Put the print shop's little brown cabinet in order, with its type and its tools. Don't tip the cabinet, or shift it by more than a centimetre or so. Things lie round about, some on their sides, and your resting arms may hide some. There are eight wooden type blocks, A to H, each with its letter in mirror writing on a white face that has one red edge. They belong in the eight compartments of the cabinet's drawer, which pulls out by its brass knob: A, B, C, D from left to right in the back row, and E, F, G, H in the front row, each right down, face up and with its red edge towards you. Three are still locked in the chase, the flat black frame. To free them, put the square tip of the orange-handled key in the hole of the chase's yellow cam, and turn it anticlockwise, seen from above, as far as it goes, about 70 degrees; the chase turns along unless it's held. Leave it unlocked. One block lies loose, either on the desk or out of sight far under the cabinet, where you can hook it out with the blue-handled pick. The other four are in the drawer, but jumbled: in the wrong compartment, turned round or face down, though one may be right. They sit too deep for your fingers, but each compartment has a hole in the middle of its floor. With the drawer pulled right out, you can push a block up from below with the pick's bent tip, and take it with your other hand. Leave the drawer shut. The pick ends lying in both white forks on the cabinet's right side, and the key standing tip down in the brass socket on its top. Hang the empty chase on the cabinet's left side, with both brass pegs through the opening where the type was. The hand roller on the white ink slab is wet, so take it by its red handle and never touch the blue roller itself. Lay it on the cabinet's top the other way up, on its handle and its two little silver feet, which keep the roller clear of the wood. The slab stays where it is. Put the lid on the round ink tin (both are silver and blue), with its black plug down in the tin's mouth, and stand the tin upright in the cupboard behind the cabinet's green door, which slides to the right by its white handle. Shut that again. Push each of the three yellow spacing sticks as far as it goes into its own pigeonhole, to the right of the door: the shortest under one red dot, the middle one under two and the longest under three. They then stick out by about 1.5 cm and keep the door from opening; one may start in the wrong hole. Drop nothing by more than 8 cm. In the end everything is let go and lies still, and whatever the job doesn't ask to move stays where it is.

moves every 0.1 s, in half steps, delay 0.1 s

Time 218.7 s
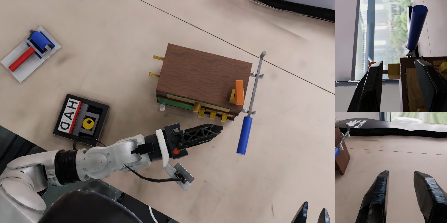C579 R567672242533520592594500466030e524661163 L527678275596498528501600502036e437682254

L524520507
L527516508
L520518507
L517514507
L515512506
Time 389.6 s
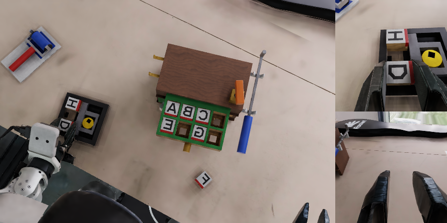C579 R567672241534519592594500466028e535642162 L449702283524549584596501472028e405656222

L507452505504502498490
L537434514507516492490
L563420523512528484490
L583414527514538479490
L587416530513538477490e489490572
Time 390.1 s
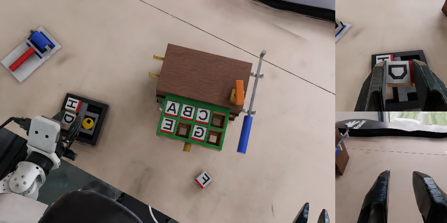C579 R567672241534519592594500466028e535642162 L456690286535545582592498462028e403651227

L588420527513540482490e495492583
L590422526514538483490
L589424524515538485490
L593422520517540489490
L595424514519540494490
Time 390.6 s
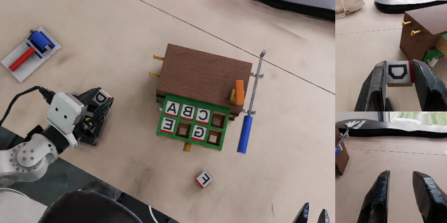C579 R567672241534519592594500466028e535642162 L475673292563531571576494436028e403651245

L595430514521540497490
L587444514518538504490
L581456519517534511490e552488586
L577462520515534515490
L571468521512534518490
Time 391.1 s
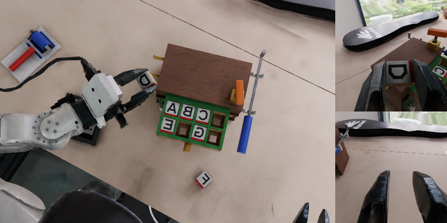C579 R567672241534519592594500466028e535642162 L497656295583518552552506415028e412650265

L557480521505534522490
L549482523499534523490
L535490522493534524490
L526494522489532526490
L522504515487530526490
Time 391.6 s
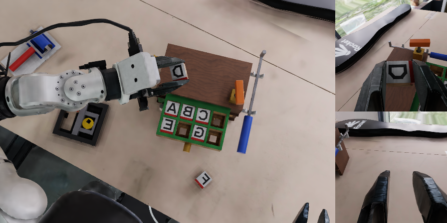C579 R567672241534519592594500466028e535642162 L510652296591531525522514403028e424646278

L525510504488530525490
L533524489490530519490
L540532478492530514490
L537524480495522507490
L536520478499516503490
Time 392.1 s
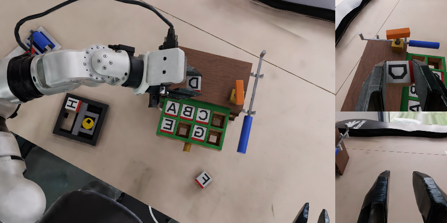C579 R567672241534519592594500466028e535642162 L517660291587548497494503400028e434644283

L537520473502516499490
L542522468501516497490
L532510483503510496490
L527508492503506496490
L525504495503504494490
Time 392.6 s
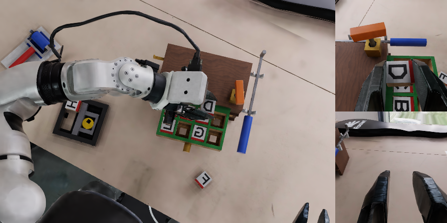C579 R567672241534519592594500466028e535642162 L523669283584552484482499402028e441649284

L527504495503502494490
L522500499503502494490
L522496502503500494490
L517494507505500493490
L517490507505500493490
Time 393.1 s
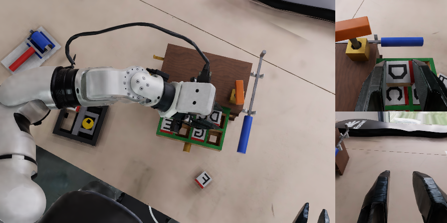C579 R567672241534519592594500466028e535642162 L526674280583552480478498403028e444652284

L517488507505500493490
L519488506503500494490
L517488507503500494490
L512488509504498495490
L508486511504498495490
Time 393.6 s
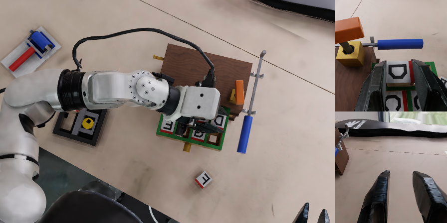C579 R567672241534519592594500466028e535642162 L528676278583551479476498403028e446653284

L507486512
L506486511
L507486512
L507486512
L506486511
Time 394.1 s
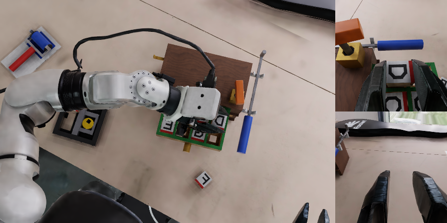C579 R567672241534519592594500466028e535642162 L529676278584551478476498403028e446653284

L505486509
L504488507
L504488503
L503492501
L503494501
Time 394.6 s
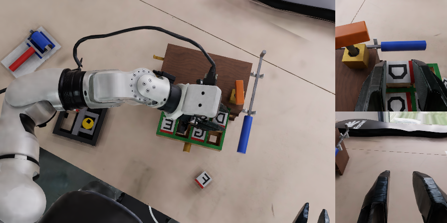C579 R567672241534519592594500466028e535642162 L529675279584551480477499403028e446653284

L502496499
hold
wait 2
L498504501
L496508502501498502490
L497510504
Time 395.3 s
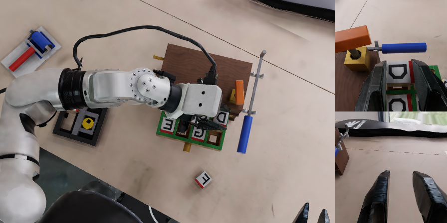C579 R567672241534519592594500466028e535642162 L529674280585550480477500403028e446653284

L496512502
L496512500
L497512499
L497514499
L497516499
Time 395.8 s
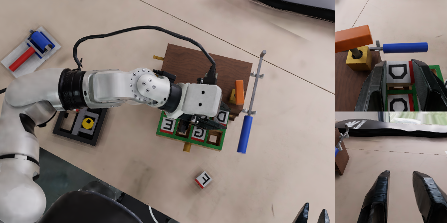C579 R567672241534519592594500466028e535642162 L529675280585550481477501403028e446653284

L499516498
L499514498
L499514498
L499514498
L499514498
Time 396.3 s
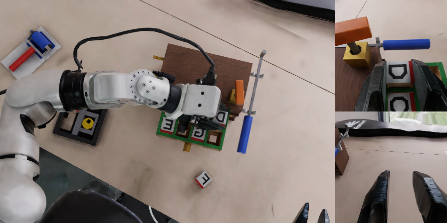C579 R567672241534519592594500466028e535642162 L529677280585550481478501403028e446654283

L499514498
L498512496
L498510496
L498508496
L501506497
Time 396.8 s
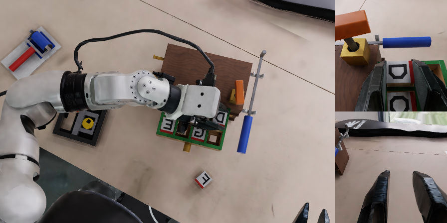C579 R567672241534519592594500466028e535642162 L529678280584550481478501403028e446654283

L501506497
L499506498
L499504498
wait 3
L500500500500500500514
L500500500500500500506
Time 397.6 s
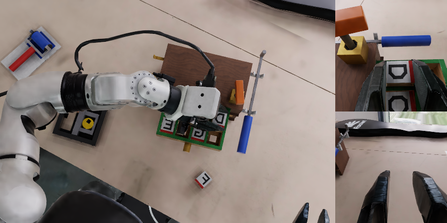C579 R567672241534519592594500466028e535642162 L529679280584551481478500403028e446655283

hold
hold
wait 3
L496492502
L495484503
L490470503
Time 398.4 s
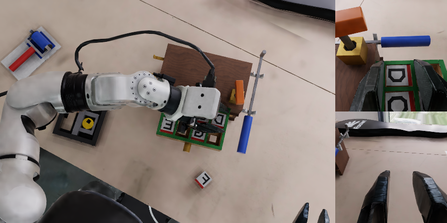C579 R567672241534519592594500466028e535642162 L529679280584551481477501403033e445654283

L489454504
L473450501491490491500
L459454495484480484500
L451464495480472479500
L454468491480470477500
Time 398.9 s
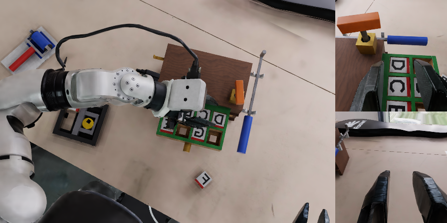C579 R567672241534519592594500466028e535642162 L523673282587547487487497401033e438653282

L454470495482468476500
L452474499486466478500
L450480505488466482500
L450486505489464483500
L446490509491462487500
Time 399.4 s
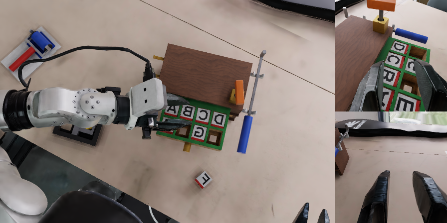C579 R567672241534519592594500466028e535642162 L509672283593536510516484403033e422656272

L444492510492462489500
L442496511493462492500e451492447
L440500512493462495500e455492447
L439502513496462497500
L437504514497460499500
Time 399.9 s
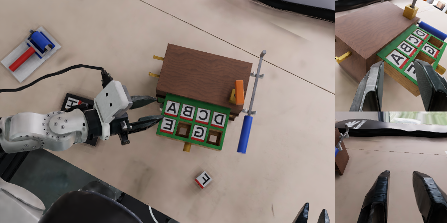C579 R567672241534519592594500466028e535642162 L495675286586536535545476414033e410654261

L436506512501460502500
L433510511502462504500
L432514510504462507500
L431516511503462510500
L430520506503464510500e483482457
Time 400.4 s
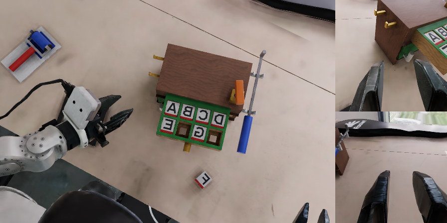C579 R567672241534519592594500466028e535642162 L479680289568541560571479433033e404651249

L429526504502464512500
L428530503503464514500
L427536499502464517500
L451530493500478513500
L455530493498480513500
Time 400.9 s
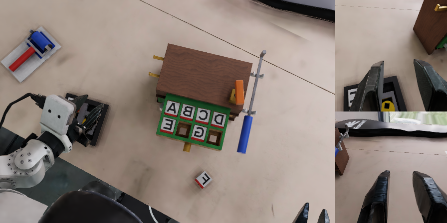C579 R567672241534519592594500466028e535642162 L465685291547544576587488453033e402649241

L457532492498482513500
L451536490496478514500
L471524489496488509500e499494494
L479526491495492507500e499498503
L483530493497494506500
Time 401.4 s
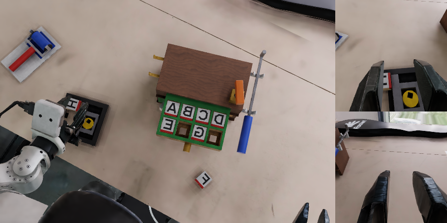C579 R567672241534519592594500466028e535642162 L457689291533546582593496465033e402651237

L483532493496492505500
L487528493496494505500
L489524492496496505500
L491524491496496505500
L491524491495496503500
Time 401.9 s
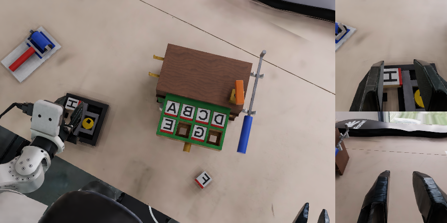C579 R567672241534519592594500466028e535642162 L453694293526547584596499471033e402653237

L491522491495498503500
L492520490495498503500
L498514488
L500510488e498496505
L502510487e498492505
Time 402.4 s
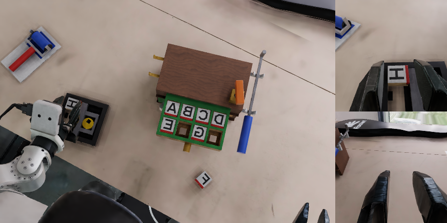C579 R567672241534519592594500466028e535642162 L452696293524547585596500473033e403654236

L502508487
L501510486494502501500
L501506490
L502504492
L502502495
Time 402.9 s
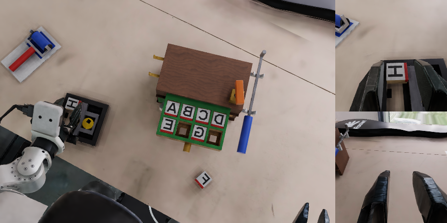C579 R567672241534519592594500466028e535642162 L452696292524549584596500472033e402653237

hold
hold
hold
hold
L500500500500500500516
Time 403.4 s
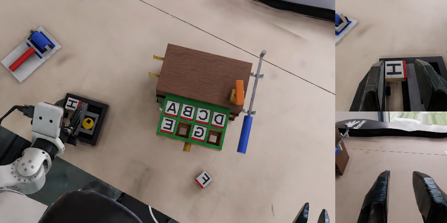C579 R567672241534519592594500466028e535642162 L452696292524549584596500472033e402653237

L500500500500500500516
L498500501500500500510
hold
hold
hold
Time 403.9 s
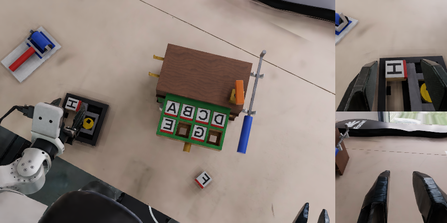C579 R567672241534519592594500466028e535642162 L452696292524549584596500472048e402653237

hold
L498510505
L497516511501496502500
L497522511
L498518505
L499516503
L503514505
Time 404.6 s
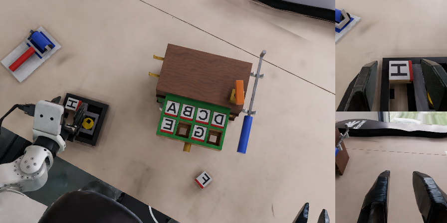C579 R567672241534519592594500466028e535642162 L451699294522549584597501474048e403656237

L504516507
L504518507
L503516505
L503510501
L502506499
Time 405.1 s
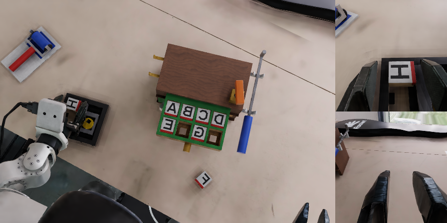C579 R567672241534519592594500466028e535642162 L451702295522549584597501475048e404658238

hold
hold
hold
hold
hold
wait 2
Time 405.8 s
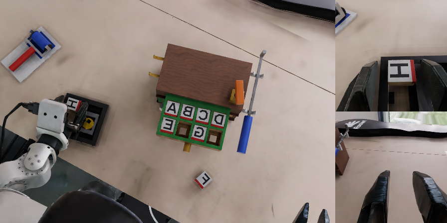C579 R567672241534519592594500466028e535642162 L451702295522549584597501474048e404658238

hold
L500500500500500500460
L500500500500500500460
L500500500500500500465
L500500500500500500474
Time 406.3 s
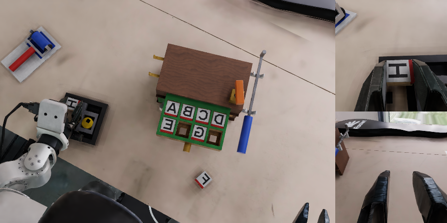C579 R567672241534519592594500466028e535642162 L452703295522549584596501474028e404658238

L500500500500500500474
L500500500500500500474
L500488500
L500476500
L505460502
L507454501501502497490
L534434500502516495490
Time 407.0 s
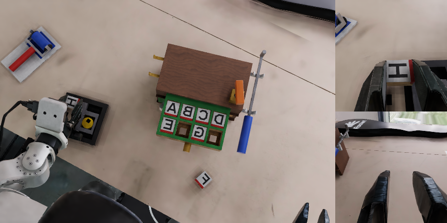C579 R567672241534519592594500466028e535642162 L452698295523548584596502472028e404655240

L560418497502528492490
L582410496503538489490
L586414494502540487490
L586420491502540487490
L586422491502540487490
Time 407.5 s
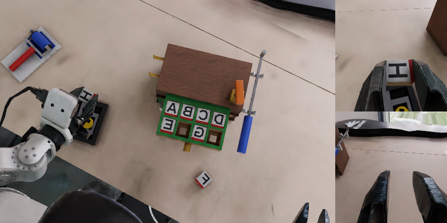C579 R567672241534519592594500466028e535642162 L466682295544545578587499451028e403645249

L585432488501542490490
L587436484501542490490
L585440481500540488490e531458549
L581454476496540493490e526492538
L549484478492526498490
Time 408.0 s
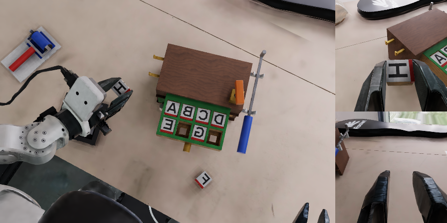C579 R567672241534519592594500466028e535642162 L485666293570536562567499425028e409635262

L545496478490526503490
L551494481494530506490
L566482480498540505490
L564494476496540509490
L560500476497540511490
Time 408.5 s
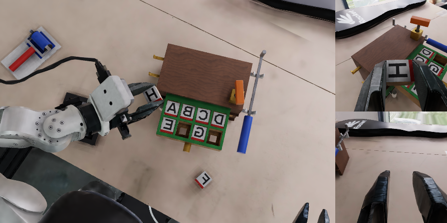C579 R567672241534519592594500466028e535642162 L499659288585535540544497410028e415641270

L560500476499538510490
L558506477500538512490
L559510475500538512490
L556520476502538512490
L554526477504538511490
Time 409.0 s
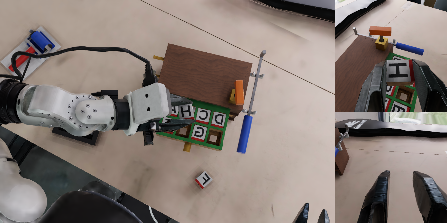C579 R567672241534519592594500466028e535642162 L514659279591540510512498401028e428647280

L550534479504536511490
L545536482504532511490
L535528490505524509490
L527524495505516504490
L520520498504510500490
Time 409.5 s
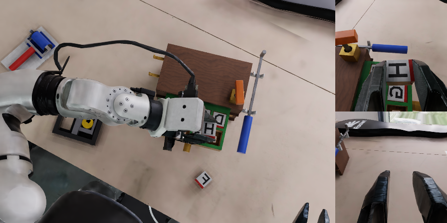C579 R567672241534519592594500466028e535642162 L523668273587548487486499401028e439650284

L516514500504508498490
L514508501504506498490
L514504501
L514500501501504497490
L513498502
